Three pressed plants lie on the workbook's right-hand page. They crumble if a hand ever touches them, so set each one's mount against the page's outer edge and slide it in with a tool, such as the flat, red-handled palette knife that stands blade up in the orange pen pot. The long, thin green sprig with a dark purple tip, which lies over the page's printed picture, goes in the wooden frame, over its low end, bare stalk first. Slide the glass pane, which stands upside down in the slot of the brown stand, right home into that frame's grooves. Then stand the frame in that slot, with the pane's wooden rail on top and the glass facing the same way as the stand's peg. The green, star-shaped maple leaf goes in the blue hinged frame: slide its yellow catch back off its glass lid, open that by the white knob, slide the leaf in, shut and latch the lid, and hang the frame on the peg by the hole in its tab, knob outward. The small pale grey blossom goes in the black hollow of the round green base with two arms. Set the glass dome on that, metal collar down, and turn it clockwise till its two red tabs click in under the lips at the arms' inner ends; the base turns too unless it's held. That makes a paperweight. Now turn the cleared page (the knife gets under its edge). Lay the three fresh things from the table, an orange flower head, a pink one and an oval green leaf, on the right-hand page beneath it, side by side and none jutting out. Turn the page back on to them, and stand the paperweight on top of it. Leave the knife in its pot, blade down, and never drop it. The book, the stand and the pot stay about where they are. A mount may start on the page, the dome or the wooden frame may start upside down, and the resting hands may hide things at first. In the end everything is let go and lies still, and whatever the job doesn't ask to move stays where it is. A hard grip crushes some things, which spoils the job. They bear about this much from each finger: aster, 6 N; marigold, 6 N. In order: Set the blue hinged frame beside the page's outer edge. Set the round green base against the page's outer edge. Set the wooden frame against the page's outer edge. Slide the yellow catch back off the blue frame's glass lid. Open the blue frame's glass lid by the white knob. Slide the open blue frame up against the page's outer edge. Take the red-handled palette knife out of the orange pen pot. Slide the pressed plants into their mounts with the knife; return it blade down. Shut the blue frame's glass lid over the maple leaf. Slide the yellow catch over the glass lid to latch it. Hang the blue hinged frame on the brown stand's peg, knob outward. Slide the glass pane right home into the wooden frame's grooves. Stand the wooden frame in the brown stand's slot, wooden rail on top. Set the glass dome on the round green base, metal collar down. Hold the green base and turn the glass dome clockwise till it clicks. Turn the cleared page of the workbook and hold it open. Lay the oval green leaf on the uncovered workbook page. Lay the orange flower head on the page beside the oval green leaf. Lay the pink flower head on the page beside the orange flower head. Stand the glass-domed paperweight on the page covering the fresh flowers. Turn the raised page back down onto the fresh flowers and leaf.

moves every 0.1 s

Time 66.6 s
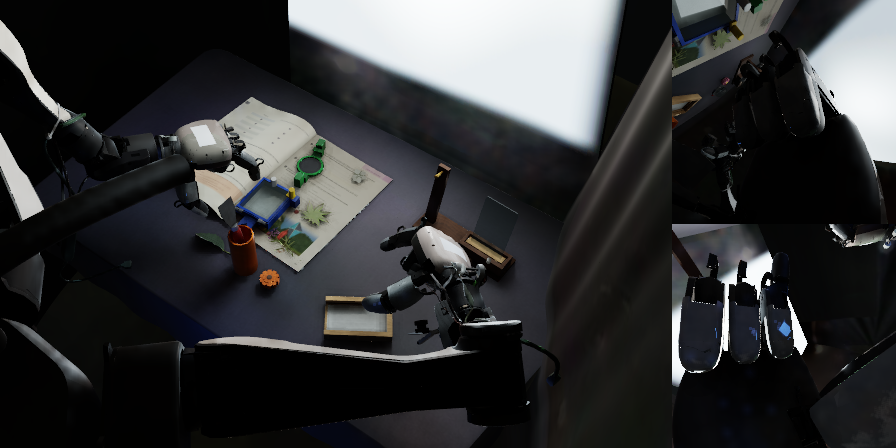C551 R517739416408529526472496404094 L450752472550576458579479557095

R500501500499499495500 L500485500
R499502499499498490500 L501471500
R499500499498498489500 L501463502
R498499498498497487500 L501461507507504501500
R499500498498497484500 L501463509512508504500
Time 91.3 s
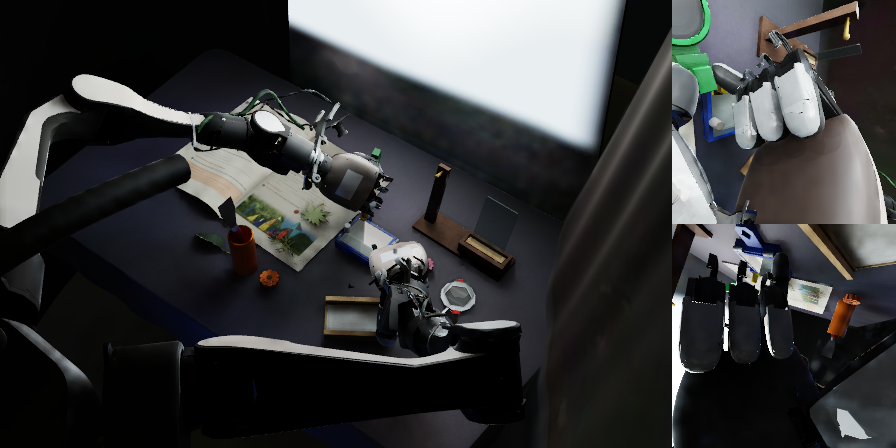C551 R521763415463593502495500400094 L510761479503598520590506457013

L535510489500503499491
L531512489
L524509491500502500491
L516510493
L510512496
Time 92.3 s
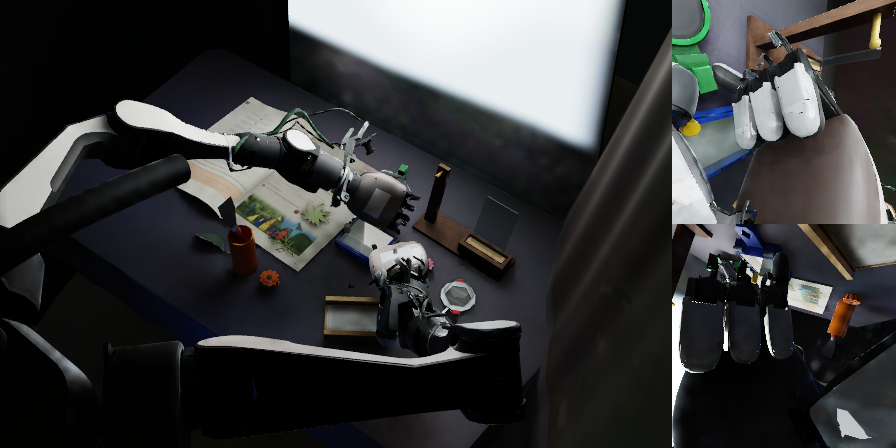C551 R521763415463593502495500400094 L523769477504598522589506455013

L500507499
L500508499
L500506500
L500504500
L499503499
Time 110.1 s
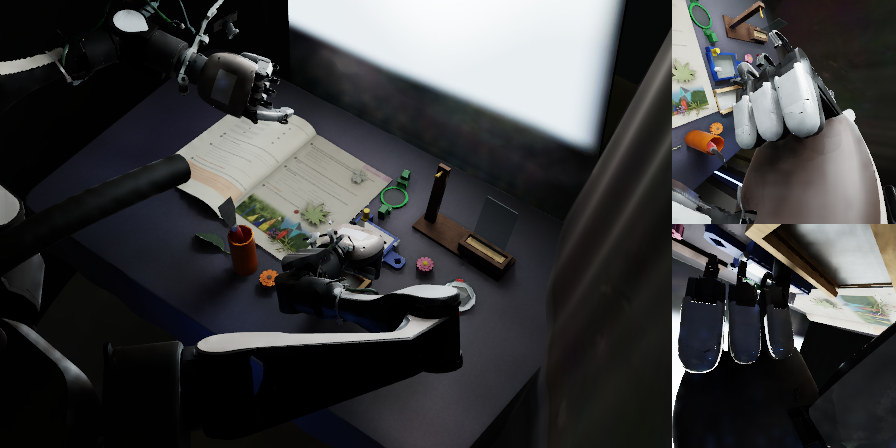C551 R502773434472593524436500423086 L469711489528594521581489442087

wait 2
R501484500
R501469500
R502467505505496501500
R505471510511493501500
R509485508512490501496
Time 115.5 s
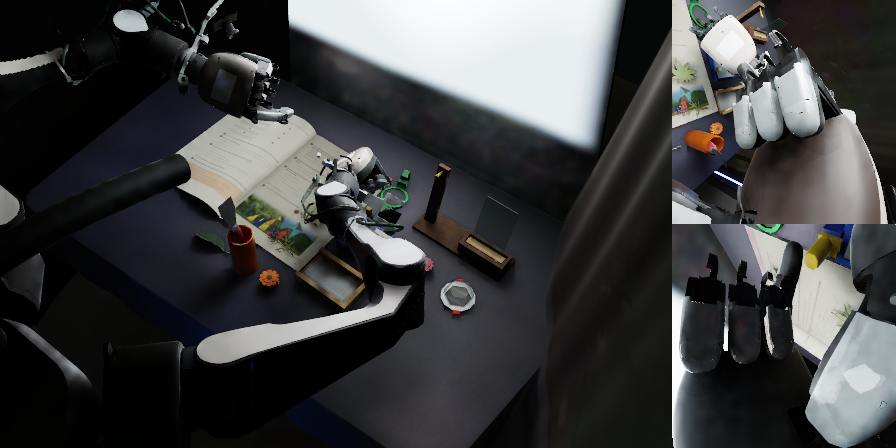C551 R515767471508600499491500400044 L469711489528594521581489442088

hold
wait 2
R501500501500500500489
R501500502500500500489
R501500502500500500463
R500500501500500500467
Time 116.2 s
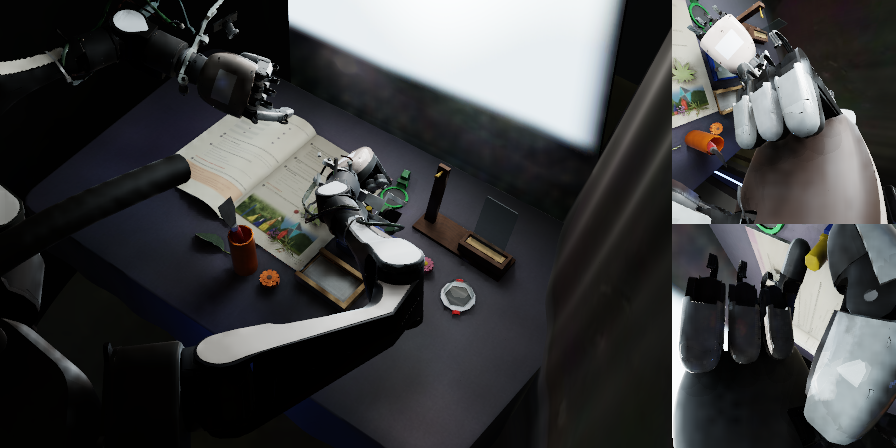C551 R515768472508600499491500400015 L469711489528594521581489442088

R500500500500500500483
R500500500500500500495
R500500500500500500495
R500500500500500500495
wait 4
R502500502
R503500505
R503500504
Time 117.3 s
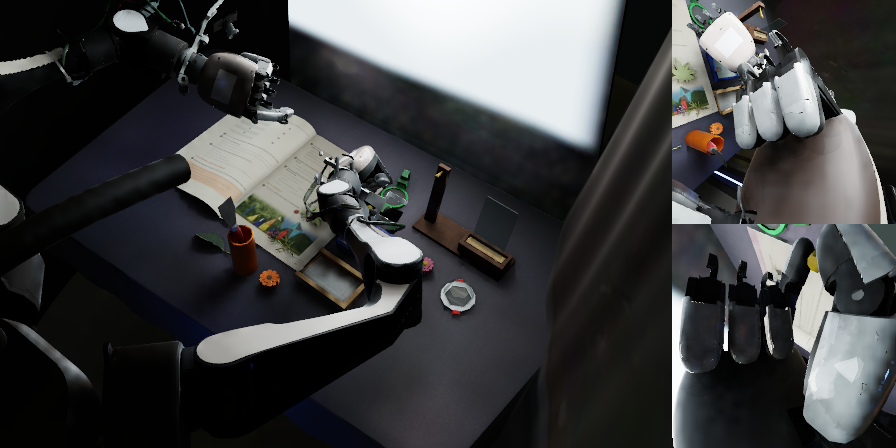C551 R516768473508600499491500400010 L469711489528594521581489442088

R503500504
R504500505
R503500505
R502500502500500500531
R501500501500500500531
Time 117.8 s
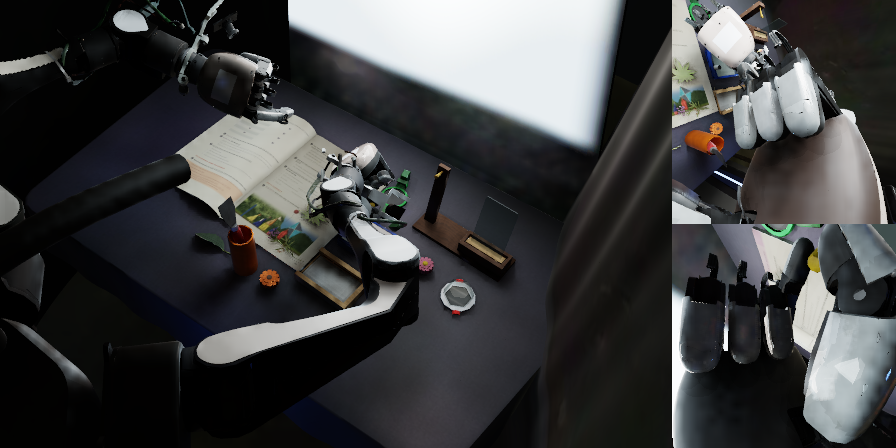C551 R517768474508600499491500400015 L469711489528594521581489442088

R501500500500500500521
R501500500500500499514
R500500500500500499509
R500500500500500500507
R500500500500500500506
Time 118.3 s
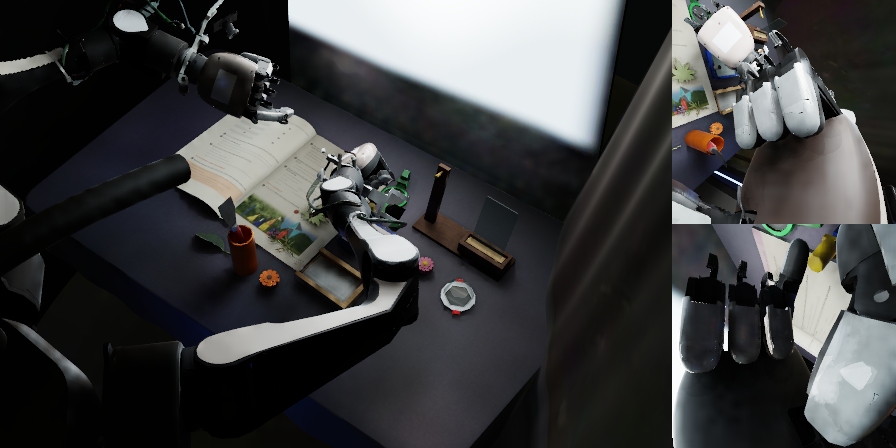C551 R517768474508600499491500400028 L469711489528594521581489442088

R500500500500500500505
R500500500500500500505
R500500500500500500505
R500500500500500500505
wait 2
R498488498500501498500
R497476496499502497500
R489480491499506492500
R485489487499509488500
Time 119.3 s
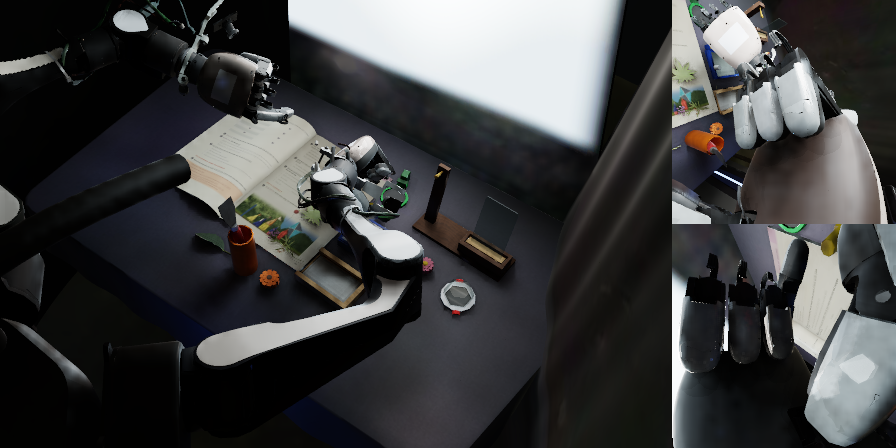C551 R517761472518598497484500401029 L469711489528594521581489442088

R486498490498506492500
R480505490497503493500
R483502490498504491500
R484501489498505491500
R486502493499503495500
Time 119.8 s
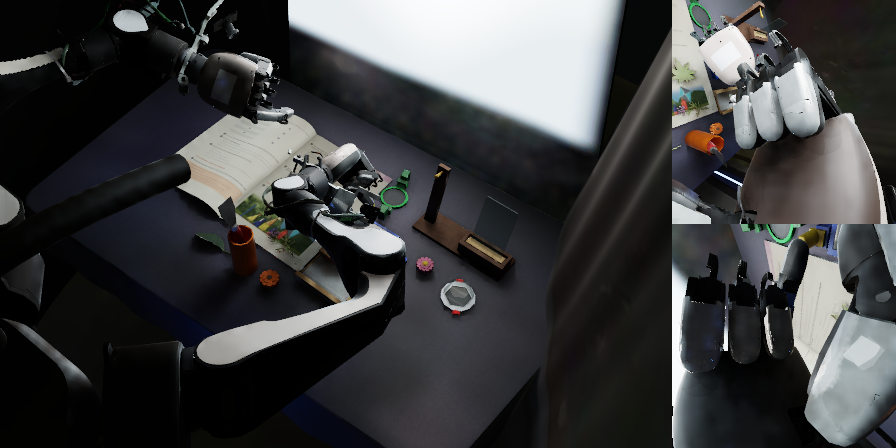C551 R512761467531595491475499403029 L469711489528594521581489442088

R488503495499502496500
R491503495499503495500
R492504494499503495500
R491505495498503495500
R492505495498503495500
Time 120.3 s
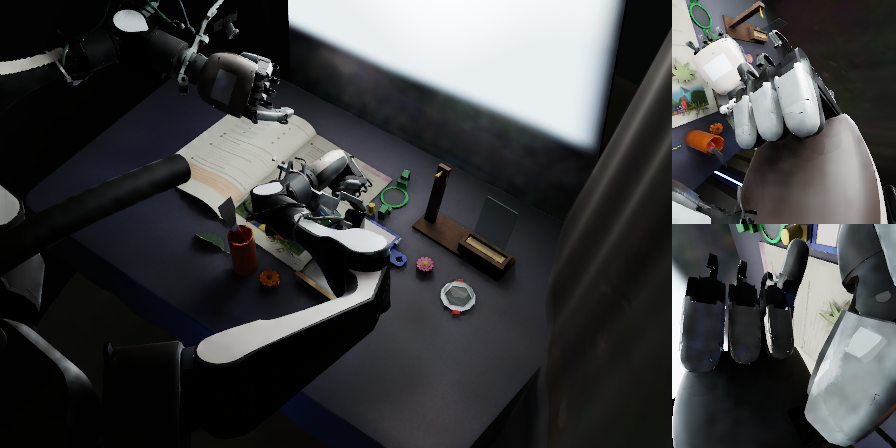C551 R508762464538592488471499404029 L469711489528594521581489442088

R492504495499503495500
R494503497499501497500
R496502499
hold
hold
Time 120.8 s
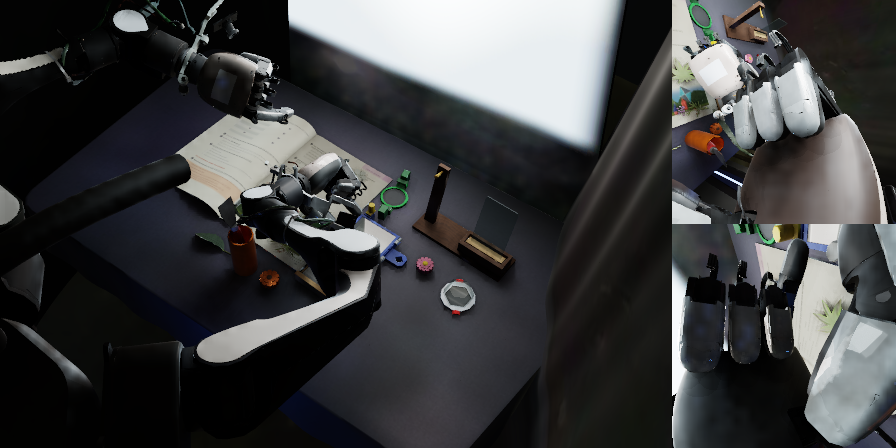C551 R506763463541590486469500405029 L469711489528594521581489442088

hold
R500505500
R500510500
R499512500
R498508500
R498506500
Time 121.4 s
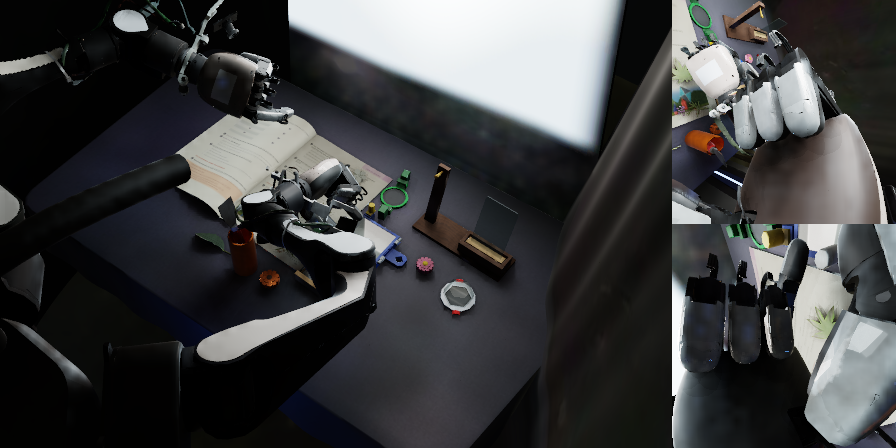C551 R506767463542590485468499405029 L469711489528594521581489442088

R499507501
R500508501
R499509500
R499507500
R499505500500500501468
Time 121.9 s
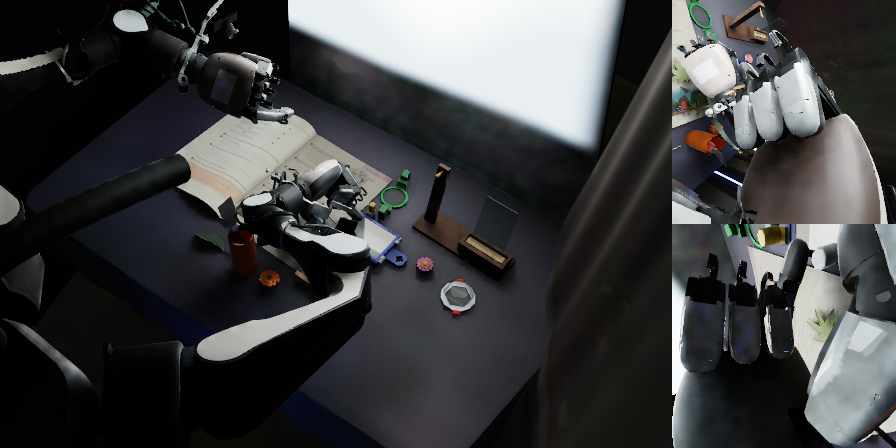C551 R507768464543589486468501405025 L469711489528594521581489442088

R498505499500500501468
R498505498499500501483
R499503499500500501494
R499503499500500501494
R499502499500500500494
R499502499
R499502499
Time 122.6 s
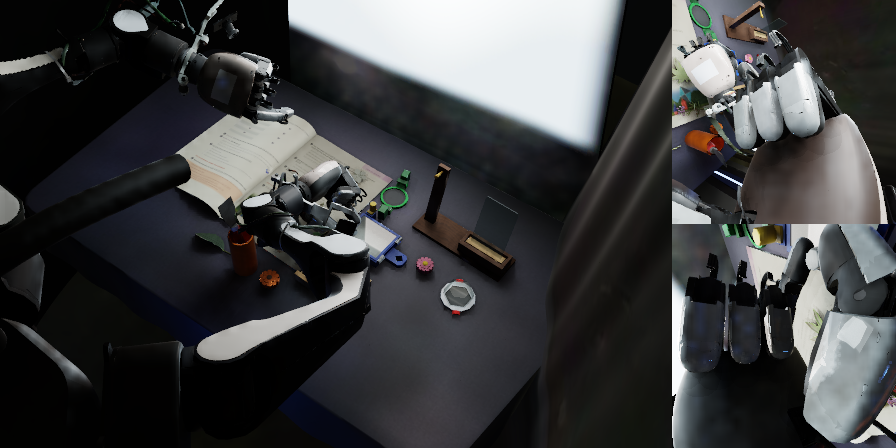C551 R507769464543589487468501405010 L469711489528594521581489442088

R499502499
R499502499
R499502499
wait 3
R501496498504500507494
R501491498509500513494
R504488497512500516494
R506487496512500515494
R506487496511499515494
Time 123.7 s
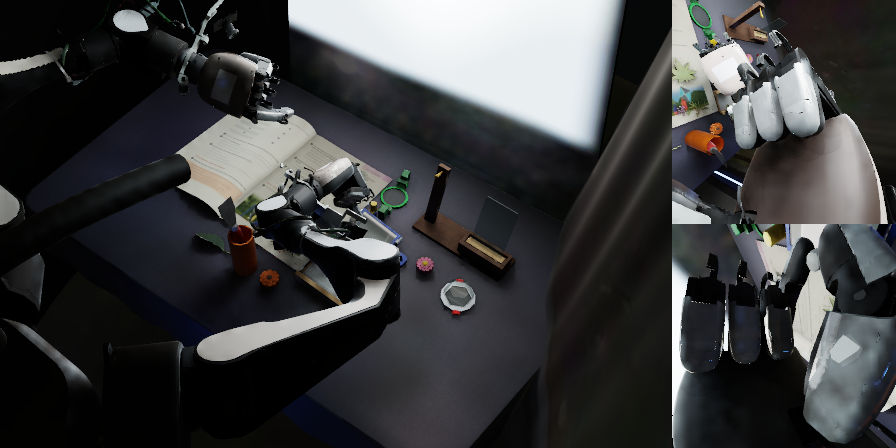C551 R507765463523597502467510406010 L469711489528594521581489442088

R507486495511499515494
R508485495511500515494
R510484495511500514495
R512483494512500514495
R514483494512500513495
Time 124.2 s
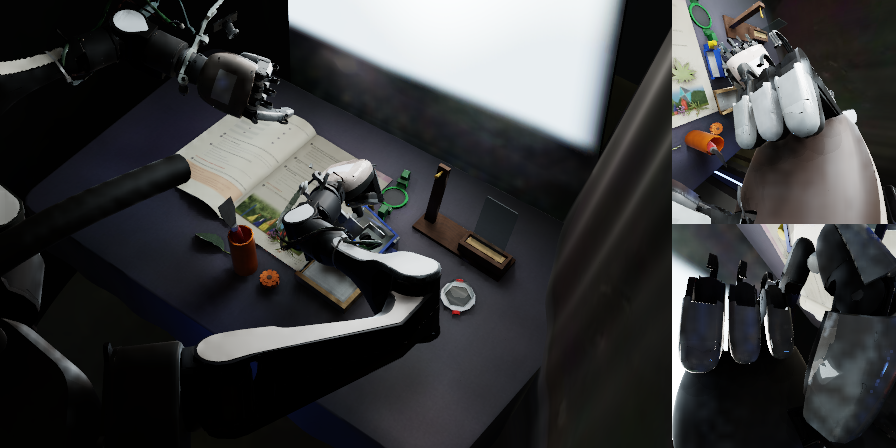C551 R508761462494597522463519409009 L469711489528594521581489442088

R517483492512500512496
R518483491512501512496
R519484490511501512496
R520485490511501511496
R522486490512501511496
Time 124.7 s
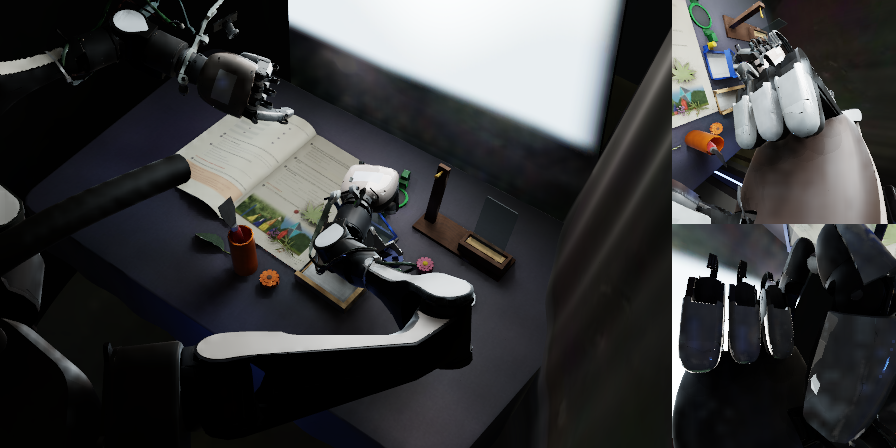C551 R511756459469585542457526414009 L469711489528594521581489442088

R522487490512501511496
R523488489511502510496
R524489489511502510496
R524490489511502510496
R524491489511502510496
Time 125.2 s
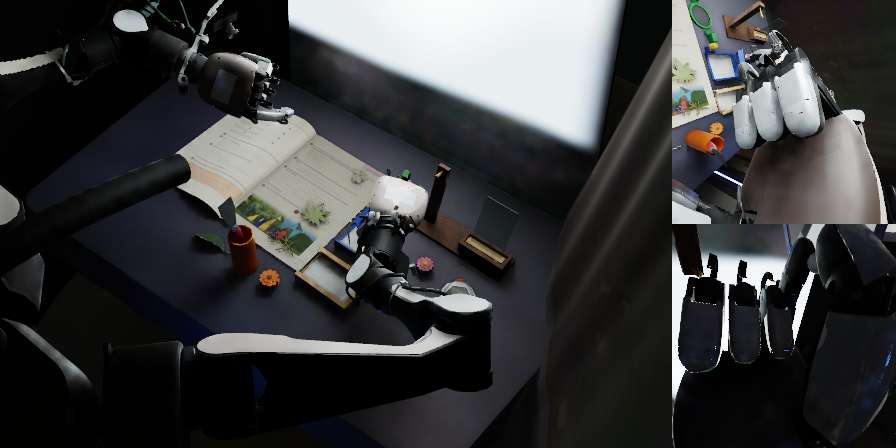C551 R516752454448564557449530419009 L469711489528594521581489442088

R524493489512502510496
R524494490512502509496
R524496490512502509496
R523496491512501510496
R522498492511502508496
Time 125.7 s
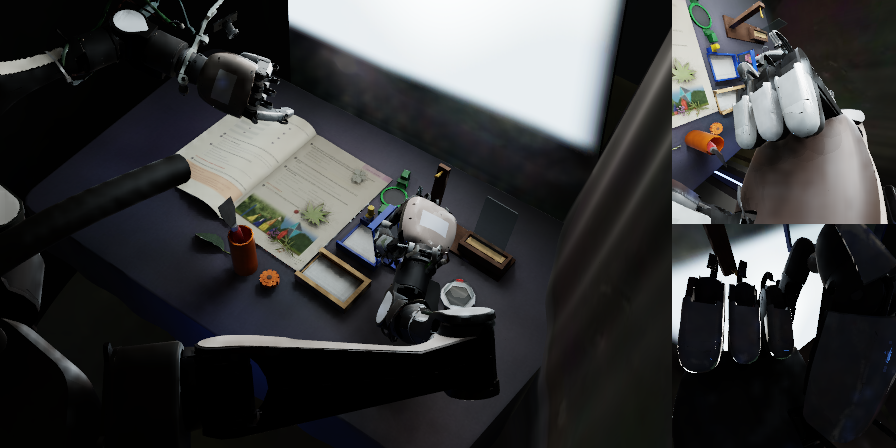C551 R523751449436536567440531426009 L469711489528594521581489442088

R519499494510502506496
R513499496509501505496
R507499499505500501496
R506499499504500501496
R506498498506500504496
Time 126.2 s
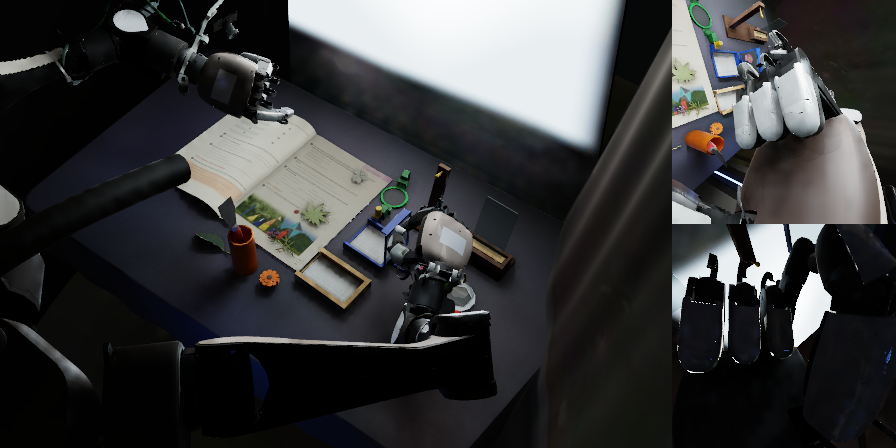C551 R527751446434522572435531430009 L469711489528594521581489442088

R507500497507500504496
R507500498506500504496
R504499500504500501496
R502499501502500498536
R501498502501500498536
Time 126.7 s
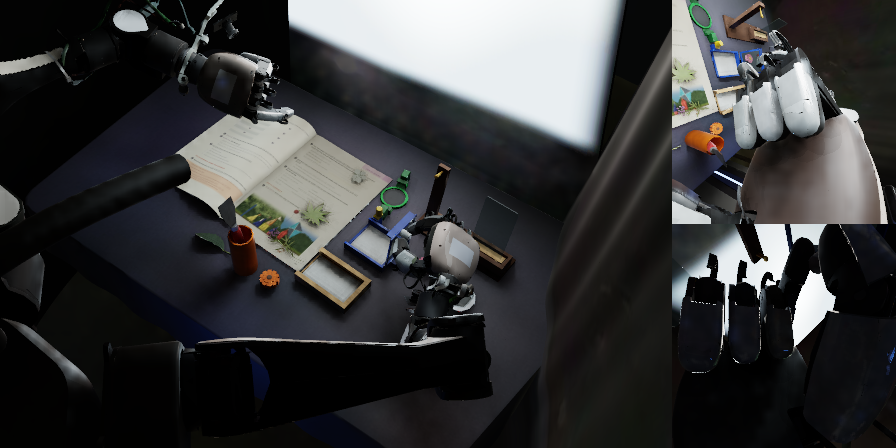C551 R529752444433513573433531433011 L469711489528594521581489442088

R501497502501500499525
R500495503502500498516
R500494503502500498510
R499495503501499499507
R499497502501499500506
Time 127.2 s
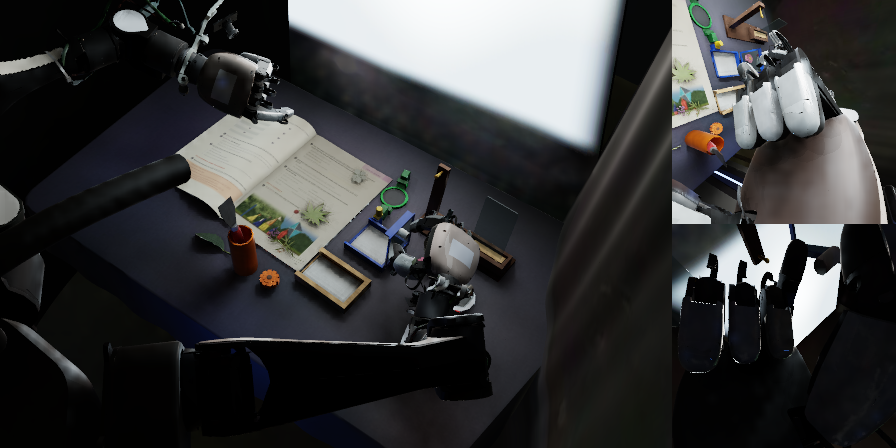C551 R529752444433514573433531432032 L469711489528594521581489442088

R500498501501500500505
R501499500500501499505
R500499500500500500505
R500499500500500500505
R501500500500500500505
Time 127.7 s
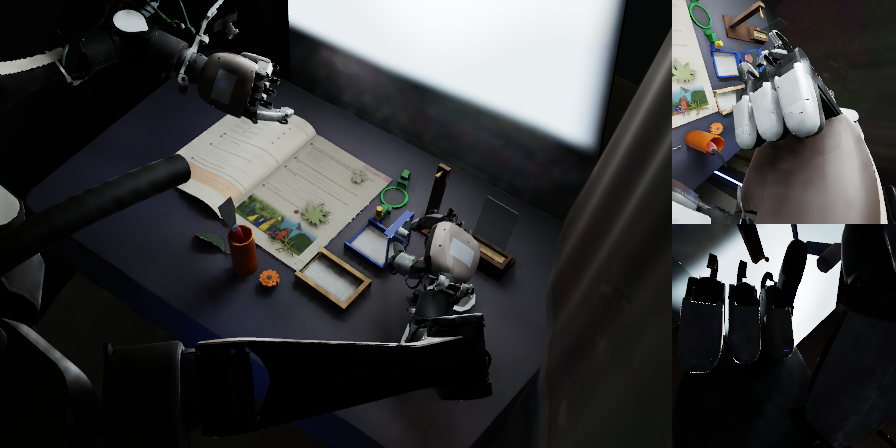C551 R530752445433514573433532433033 L469711489528594521581489442088

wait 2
R509490494499500499500
R518479487498500497500
R516473493493501491500
R511473502489503486500
R499476510489502488500
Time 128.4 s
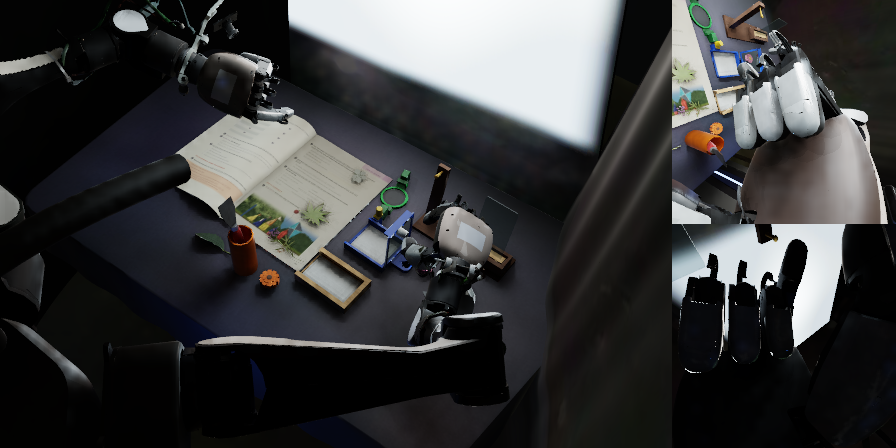C551 R535745444438532572437534430033 L469711489528594521581489442088

R492480514489501489500
R489487517488500489500
R487490519489500489500
R487493520489501489500
R484495521489501489500
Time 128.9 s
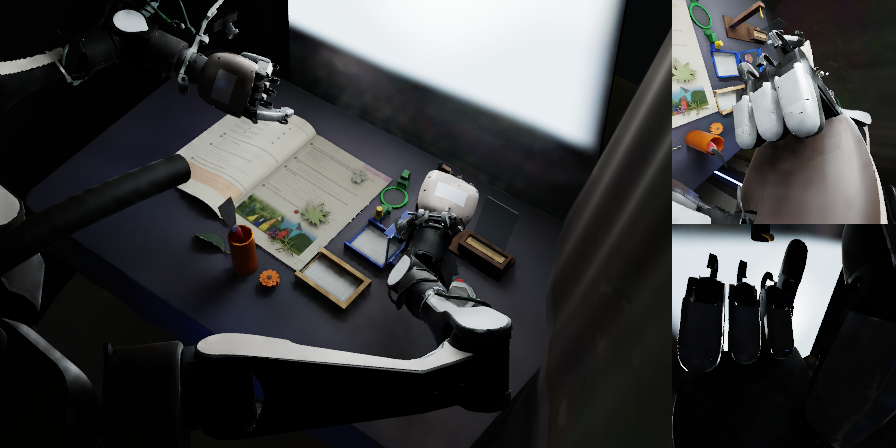C551 R533741451454563563442532425033 L469711489528594521581489442088

R480496523489500490500
R478497525489499490500
R478496526489499490500
R478497526489499490500
R481498526490500489500
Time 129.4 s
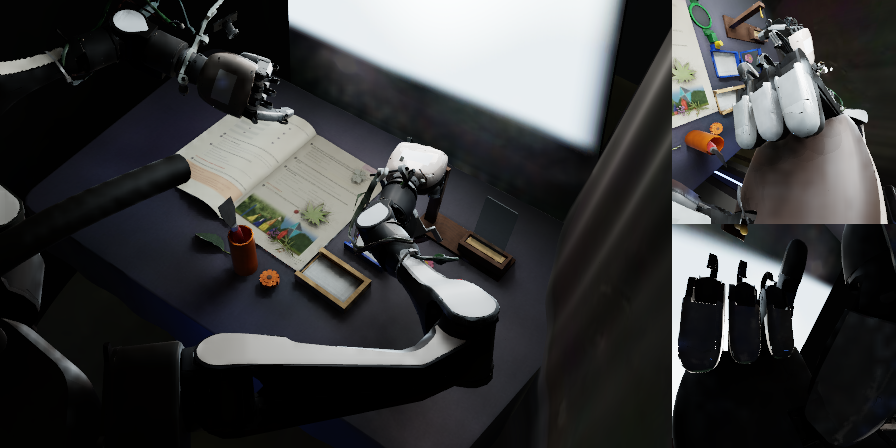C551 R527741460471584546448527419033 L469711489528594521581489442088

R483501525490500488500
R484507521490501488500
R485511517489501489500
R487517513488501488500
R488520512488501488500
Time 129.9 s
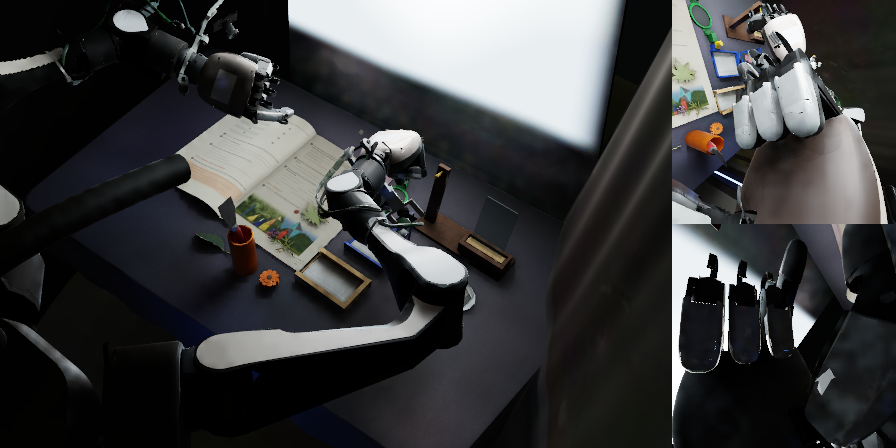C551 R524746466494596527452521415033 L469711489528594521581489442088

R488522511488501488500
R488523510488501487500
R490516507493500493500
R489515506494500494500
R494514504493501492500
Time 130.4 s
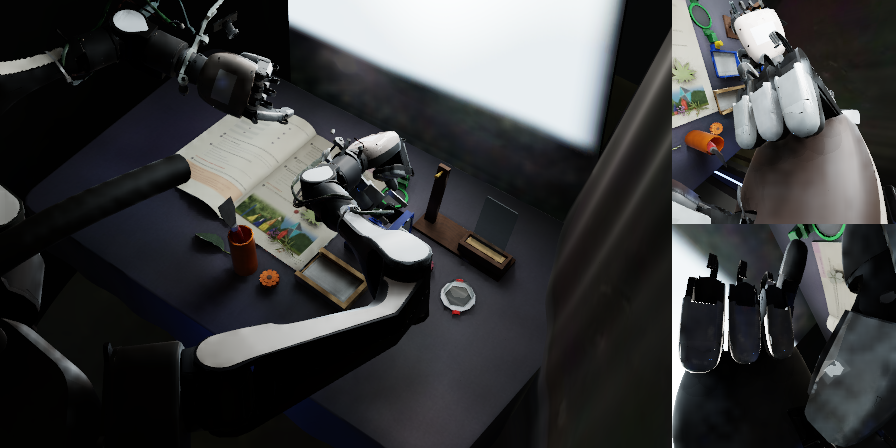C551 R522753469512599511454516412033 L469711489528594521581489442088

R496514505493502492500
R493511504496500496500
R493509503496500497500
R496509502495501496500
R498509503496501495500
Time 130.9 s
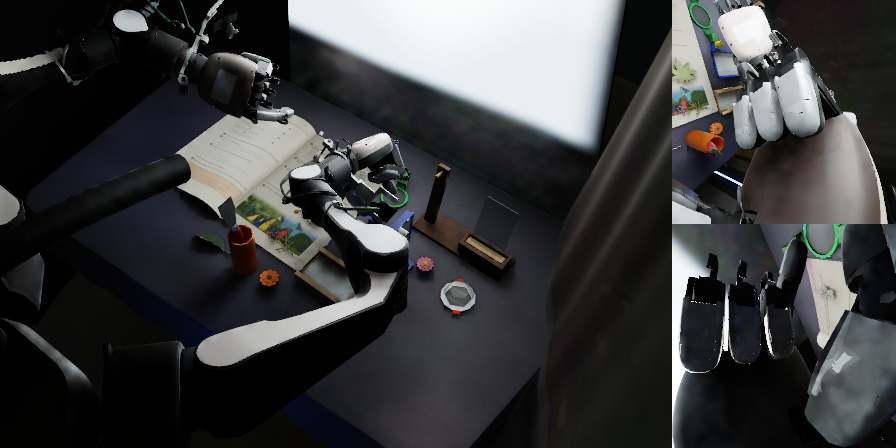C551 R522757470521598503454512412033 L469711489528594521581489442088

R496510503496501495500
R495511502495500495500
R495509502496500497500
R495505502
R497503501
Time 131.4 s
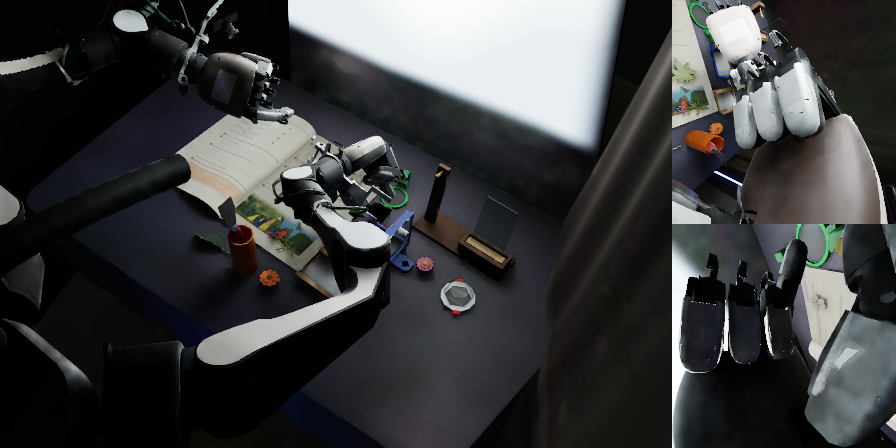C551 R521760471527596497454510412033 L469711489528594521581489442088

hold
hold
hold
R499507501
R498511502500499500500
R497513502
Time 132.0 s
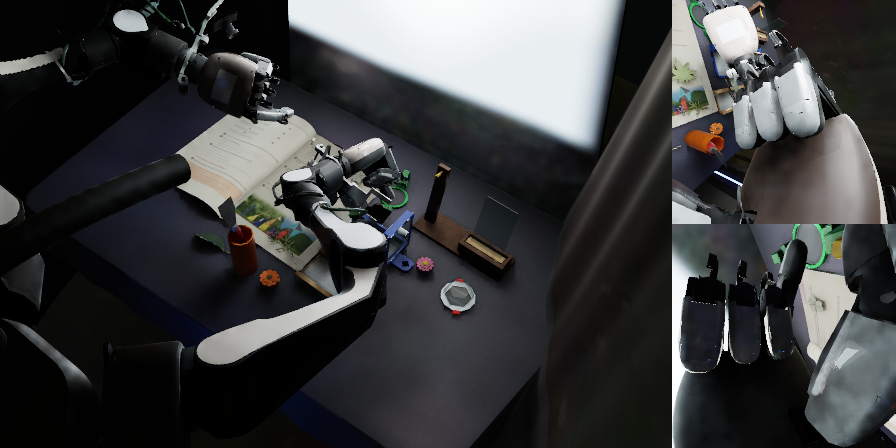C551 R521762472527596497455510411033 L469711489528594521581489442088

R497511502500498500500
R498509502500499500496
R499508500
R500508500
R499509500
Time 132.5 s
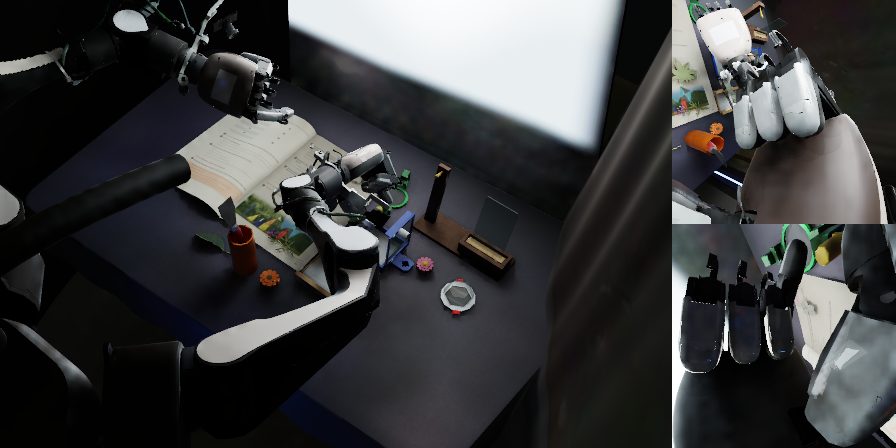C551 R520766472527596498456510411033 L469711489528594521581489442088

R499507500
R499504500500499500468
R499502500500499500468
R500501500500500500482
R500501500500500500492
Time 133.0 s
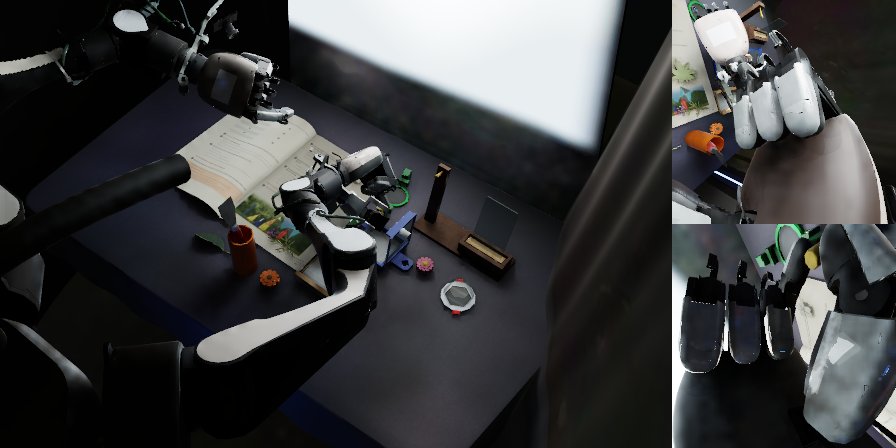C551 R520768472527596498456510411012 L469711489528594521581489442088

R500501499500500500492
R500500500500500500492
R500501500
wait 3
R493500501
R488500502
R488500502
R486500504
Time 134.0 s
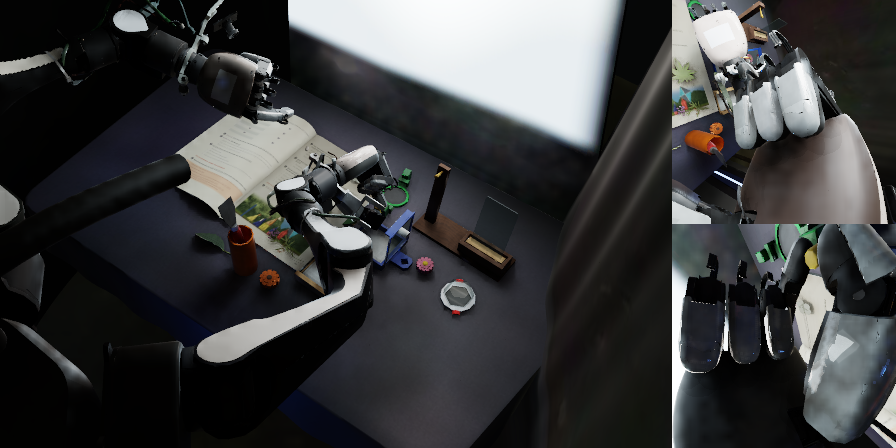C551 R518767473529596498456511411011 L469711489528594521581489442088

R486501504500499501494
R486500504500499501494
R488500504500499501495
R490500505
R490500506
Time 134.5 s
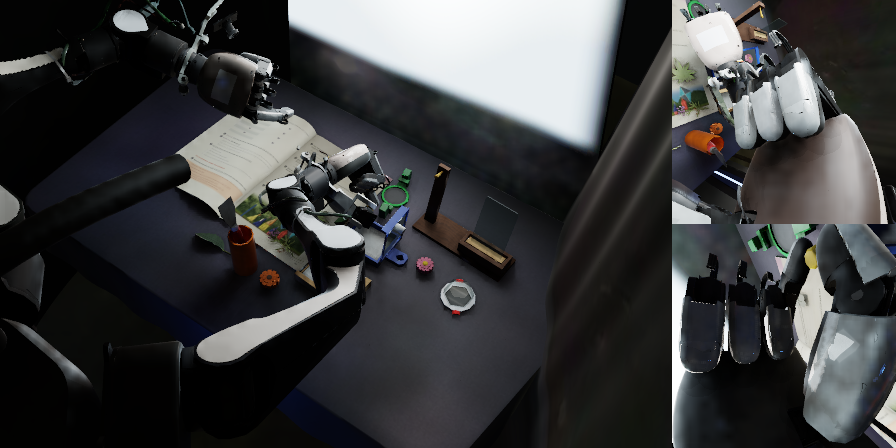C551 R515768474529596497456511411010 L469711489528594521581489442088

R490499507
R490499506
R492500504
R495500502
R496499502
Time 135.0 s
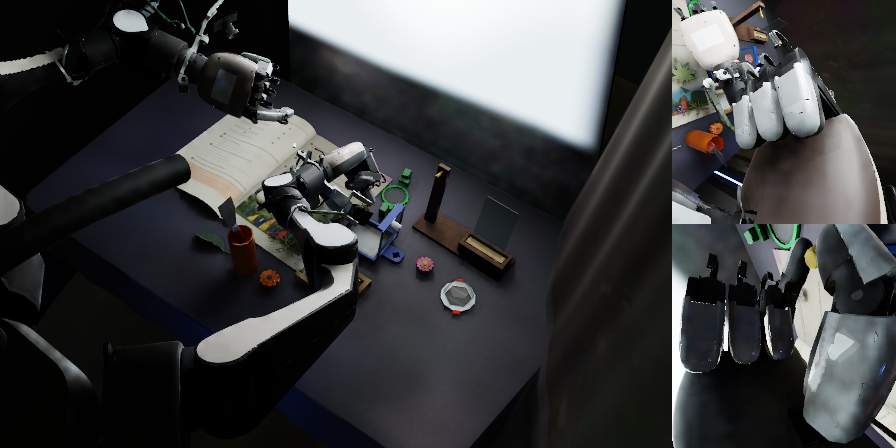C551 R513768475529596497457511411010 L469711489528594521581489442088

R497499501
R497500501
R498500501
hold
R498500501
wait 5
R499500497500502500495
R497499494500504500495
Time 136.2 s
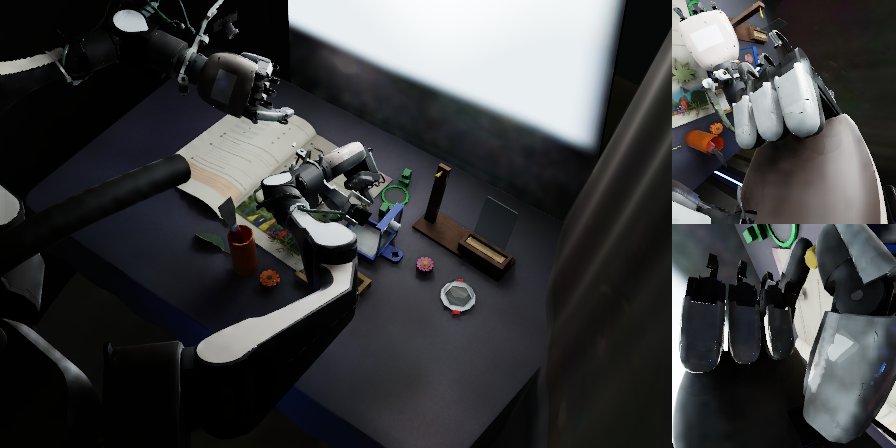C551 R512768475528596497455510411010 L469711489528594521581489442088

R498499495500504500495
R498499496500504500495
R497500495500505500495
R497500496500504499495
R498500498
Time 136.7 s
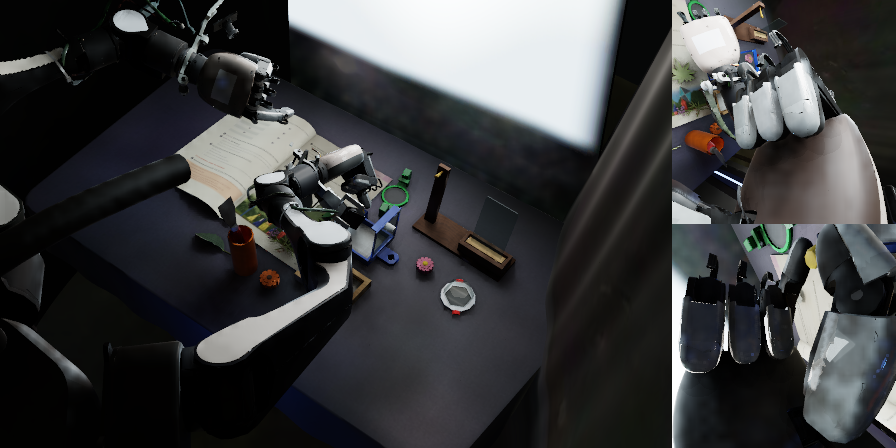C551 R511768473527596495450510414010 L469711489528594521581489442088

hold
hold
hold
R499499498
R498500496
R500500499
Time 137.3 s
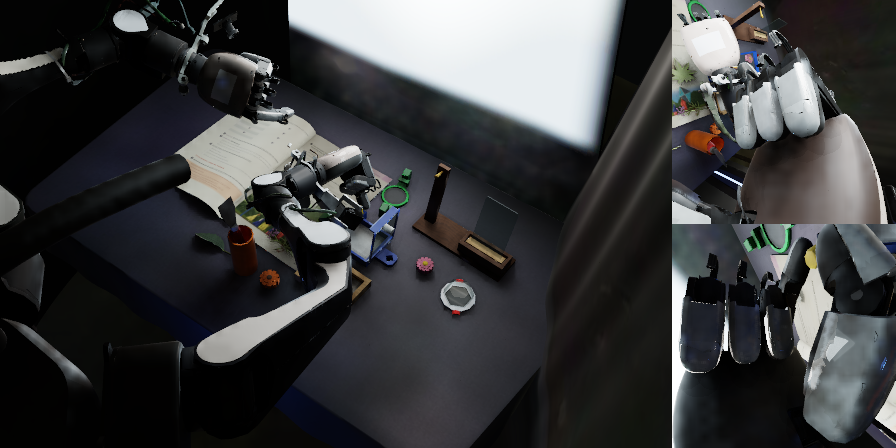C551 R510767472528596495449511414010 L469711489528594521581489442088

R504500503
R505500504
R504500505
R505500506
R504500505
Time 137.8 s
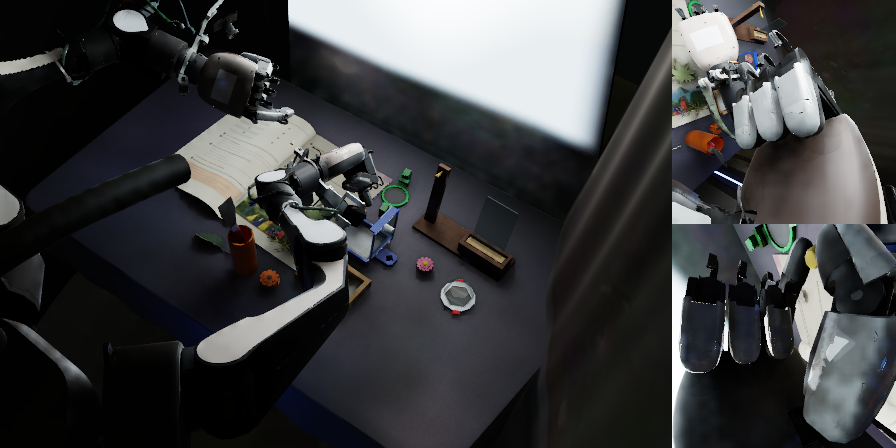C551 R512767474528596495450511414010 L469711489528594521581489442088

R502500503500500500527
R501500501500500500527
R500500500500500500519
R502499499500500500512
R504499499500501500508
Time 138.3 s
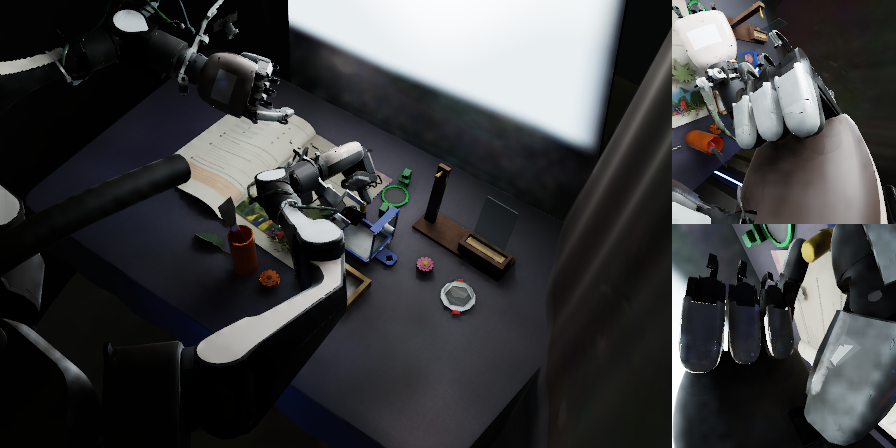C551 R511768475527596496450510414023 L469711489528594521581489442088

R504499499500501500506
R503499499500501500506
R502499500500500500505
R502499500500500500505
R502500500500500500505
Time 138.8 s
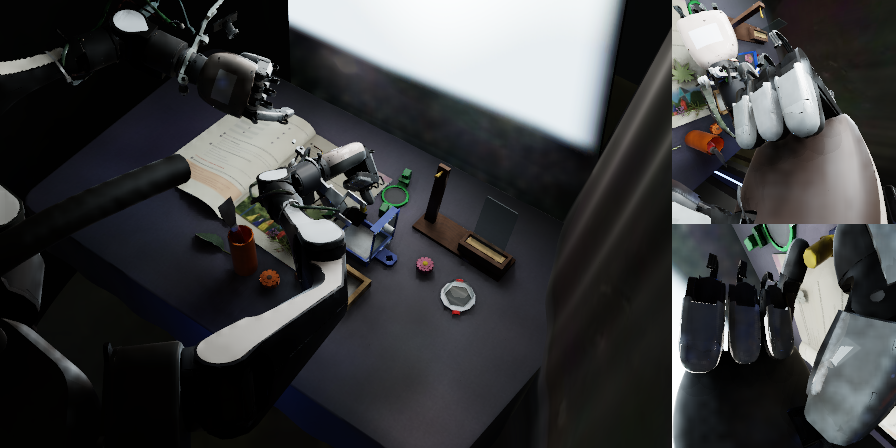C551 R512768475527596495450510414025 L469711489528594521581489442088

R500500500500500500505
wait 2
L500504506497493501495
L500508511494486503495
L500510515493482504491
L501510513494482505492
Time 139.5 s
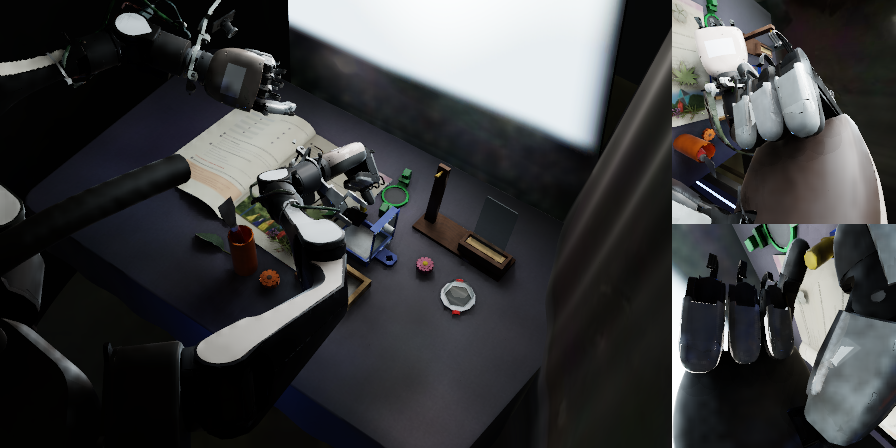C551 R512768475527596495450510414025 L469714493521596517591488460085

L501510513494482505487
L502509514495482504490
R499485500500499500500 L502508513495483504487
R499470499499497500500 L503508512495484504491
R500472500 L504504508497490503495
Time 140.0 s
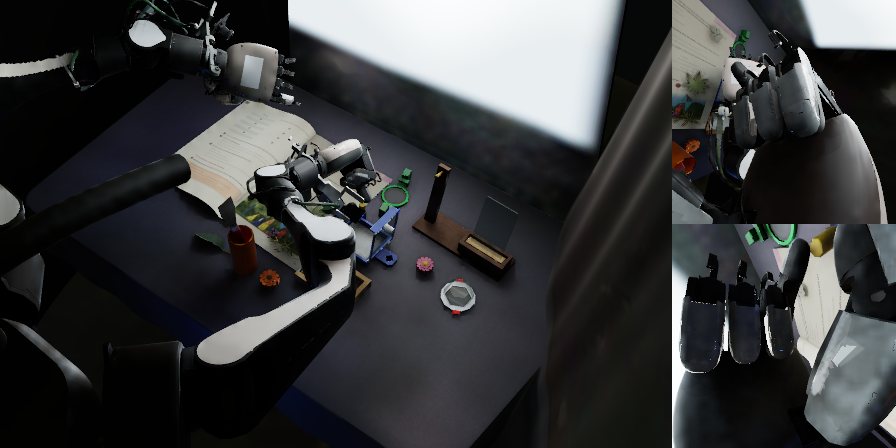C551 R510763474527596494452508413025 L468719500508599509599493491068

R500468501500493501505 L504504508498491503490
R497466497497488502505 L503506510496488503491
R498473496497489502505 L503504510498490503494
R498471496498488502506 L503504511498489503490
R496466496497486502506 L503506512496487504492
